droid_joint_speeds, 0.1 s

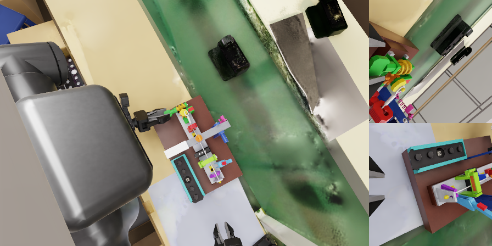R joints -21 -100 82 -119 -33 -7 18, 199 -328 149, 20 55 -81, 94 -34 0, 25. L joints 31 29 -52 -89 57 -56 6, 215 141 89, 96 -16 -23, 4 -72 69, 40. Camera 192 -67 973, 8 16 -98, 88 -48 0

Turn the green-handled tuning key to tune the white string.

[0.00, 0.00, 0.00, 0.00, 0.00, 0.00, 0.00, 0.77, 0.04, 0.04, -0.01, -0.24, 0.56, 0.08, -0.40, 0.68]
